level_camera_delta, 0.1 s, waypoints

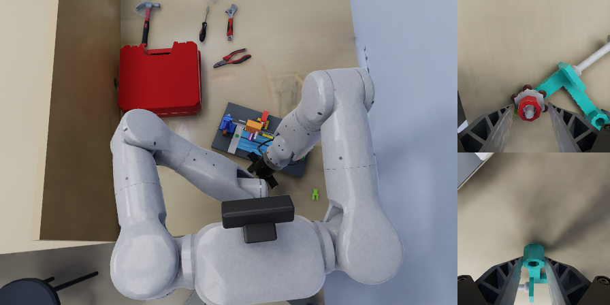R 78 1038 213, -43 84 -32, 58 -1 -82, 20. L 58 1026 136, 1 100 0, 3 0 100, 35. Camera 1057, 0 95 30, 100 0 0

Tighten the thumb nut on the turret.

R500500500501500500480 L496500497498440502502
